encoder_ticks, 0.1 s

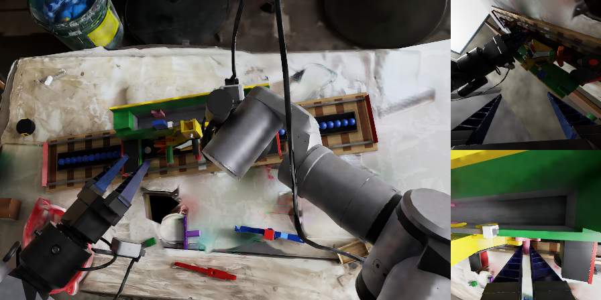R joints -41 -32 55 -84 -43 60 -43, 369 -72 32, 23 25 -94, 13 -97 -22, 15. L joints 22 26 -28 -105 160 16 19, 310 78 170, 80 -57 -21, 28 66 -70, 102. Camera 142 -205 855, 26 17 -95, 3 -99 -17
1580,1687,2673,1093,1556,2732,1555,15,2295,2338,1735,849,3870,2230,2264,102

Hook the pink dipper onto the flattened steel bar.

1587,1691,2668,1091,1555,2735,1552,14,2295,2338,1735,849,3870,2230,2264,103
